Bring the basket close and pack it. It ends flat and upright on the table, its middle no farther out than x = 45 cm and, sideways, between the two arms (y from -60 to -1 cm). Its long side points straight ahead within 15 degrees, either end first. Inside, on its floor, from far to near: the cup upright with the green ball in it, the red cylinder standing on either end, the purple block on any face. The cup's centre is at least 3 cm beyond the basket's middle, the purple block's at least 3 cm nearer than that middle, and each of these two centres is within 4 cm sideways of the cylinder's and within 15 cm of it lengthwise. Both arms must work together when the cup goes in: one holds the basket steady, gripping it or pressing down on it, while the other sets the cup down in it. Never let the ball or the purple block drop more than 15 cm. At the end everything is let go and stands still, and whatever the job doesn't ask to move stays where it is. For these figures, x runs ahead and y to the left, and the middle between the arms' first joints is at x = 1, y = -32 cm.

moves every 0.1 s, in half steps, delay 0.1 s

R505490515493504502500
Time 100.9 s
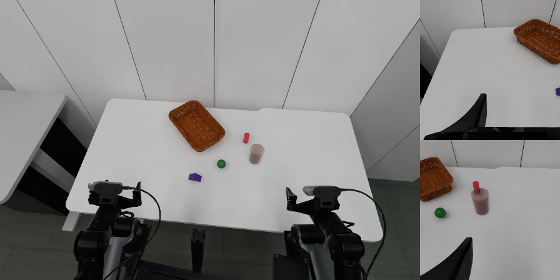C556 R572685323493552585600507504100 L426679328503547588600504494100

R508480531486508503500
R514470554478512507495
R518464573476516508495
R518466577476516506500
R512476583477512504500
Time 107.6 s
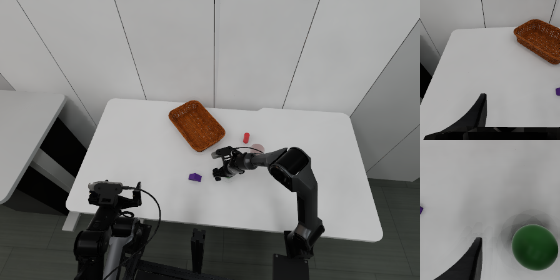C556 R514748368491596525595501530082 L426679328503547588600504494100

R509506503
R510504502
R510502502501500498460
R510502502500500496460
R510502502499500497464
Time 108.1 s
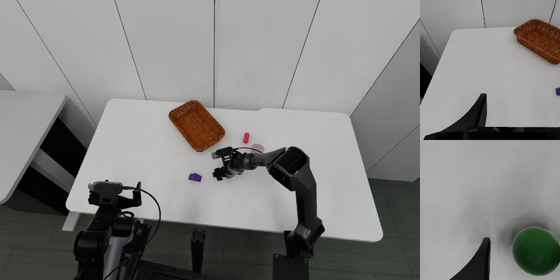C556 R515749368491596525595501530058 L426679328503547588600504494100

R509502499499500497484
R507502498499500497491
R505502498499502497491
R505502498499500497491
R503478497
R503454497
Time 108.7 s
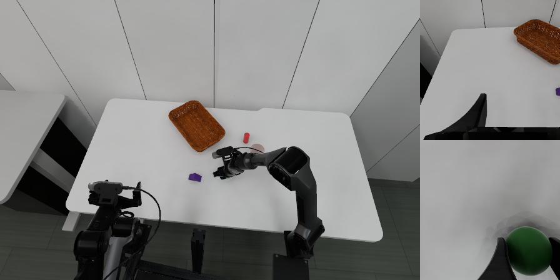C556 R515749369492596525596500529041 L426679328503547588600504494100

R504414500
R502380505
R523370524
R546376536502502505490
R565412543
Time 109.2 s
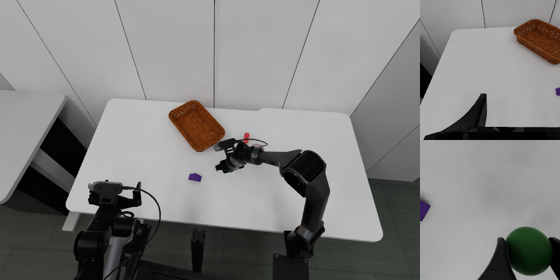C556 R519732370494597525596498529041 L426679328503547588600504494100

R569442545501502503490
R567460544
R542472530
R541472534503500503490
R546472538
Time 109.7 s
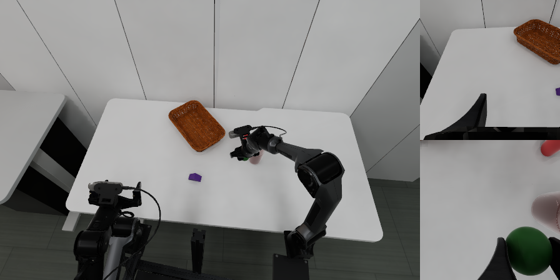C556 R534724378495597524596498528041 L426679328503547588600504494100

R551472542505500504490
R544474537505502504490
R533476531505502504490
R526476529
R521478525
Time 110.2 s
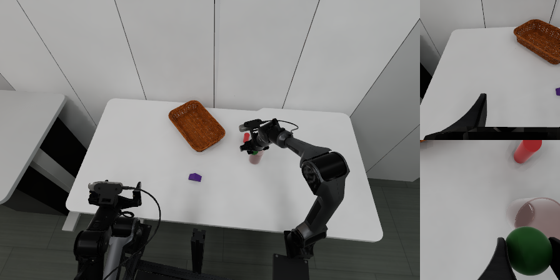C556 R544722384495597524596498526041 L426679328503547588600504494100

R516480521
R513484517
R508484518
R506484517
R506486517
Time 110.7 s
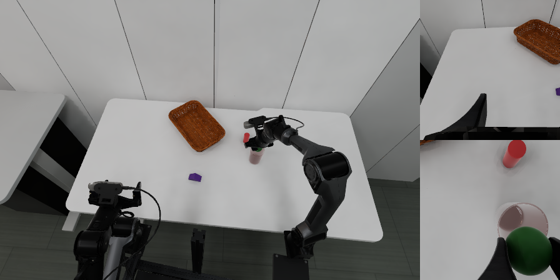C556 R548720387495597524596498526041 L426679328503547588600504494100

R507488515
R502490511
R497492508
R493492506
R493492508
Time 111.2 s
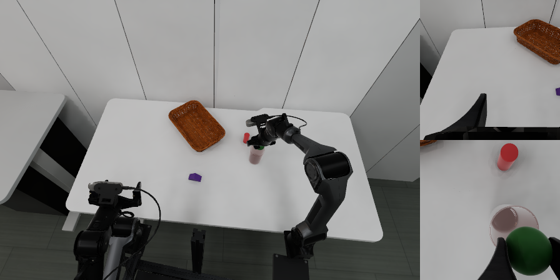C556 R550719388495597525596499527041 L426679328503547588600504494100

R493492506
R493492506
R493494506
R496494505
R497496503
hold
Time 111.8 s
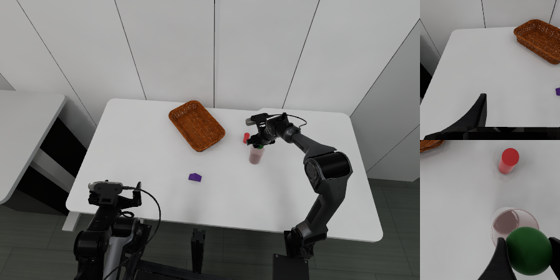C556 R549718389493596525596500526041 L426679328503547588600504494100

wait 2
R502520501 L504500506496504505500
R502538501 L510498512490510511500
R502550501 L517498523482520519500
R504552500 L526494533478526524500
R504542500 L530490541476530523493
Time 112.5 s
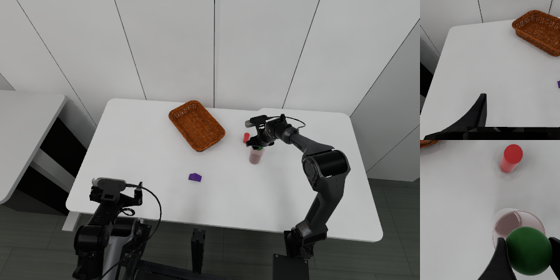C556 R549723389493597525596500527041 L427680330504553584599511488100

R504532501 L534492547476534525493
R502522501 L532496552476536523494
R502518501 L533498555476538523500
R503514499 L534504557478538520495
R504510500 L532506559480538520500
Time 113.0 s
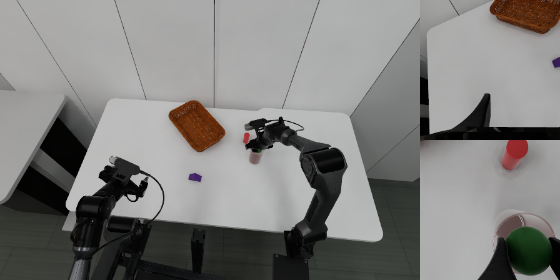C556 R549728389493597525596501527041 L433681339512570571590523463090

R505508498501502498522 L534514559480540520495
R505506498501502498522 L537516561479544516500
R505490493501500498515 L542522560480544514500
R506474489 L544526559483544513500
R508446479 L543530556484542509495
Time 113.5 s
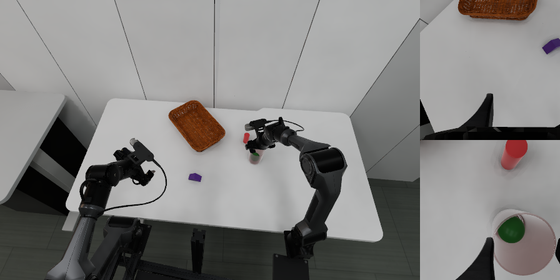C556 R549728389493597525597500526062 L439685350519582554571526435085

R510426472 L545534553485542507495
R509434476 L537526539490532505500
R508432471 L538528535490532505500
R507428464 L541532534490532505500
R507432464 L540528532490530503500
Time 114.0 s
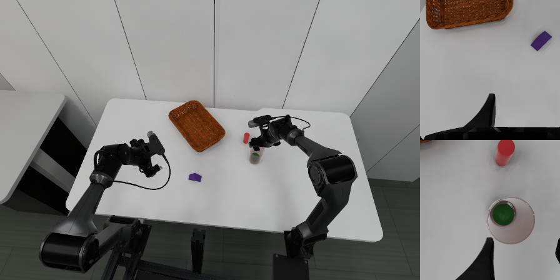C556 R552716385494597525597499526062 L446693358525589538551521417080

R505434457499500502508 L546538532489534502494
R505436451499498502508 L553548535487540501494
R502454460499498502505 L560560535486544503494
R499476474 L560566533487546501500
R497494486 L545548523491532501500
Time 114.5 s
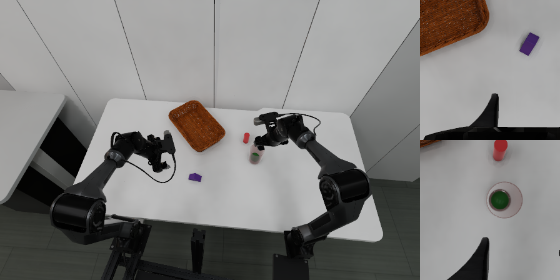C556 R554704378494596526597500525070 L454703363530593522527514405073

R495500490 L544550518492532499500
R495500490 L549556518491534501500
R496500492 L543552516492530499500
R498500495 L543556511492530499494
L542556507490528498494
